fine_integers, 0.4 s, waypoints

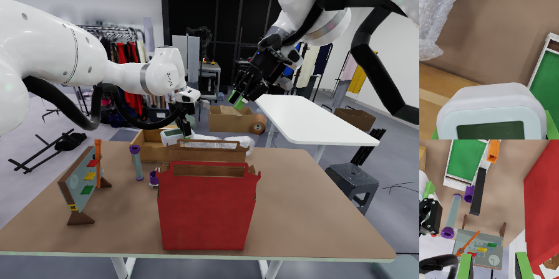R 531 -77 362, -9 51 -85, -93 -34 -11, 40. L 662 100 158, 9 -14 -99, -90 -43 -2, 74. Camera -19 17 532, 87 -3 -49, -1 -100 6
53051,-7709,36177,-22379,15070,5197,3966,66215,10050,15795,25859,-16397,2366,7401

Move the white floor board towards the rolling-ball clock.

51564,-11353,39973,-18373,18103,6332,3991,60708,6480,13297,22441,-20620,1720,3324
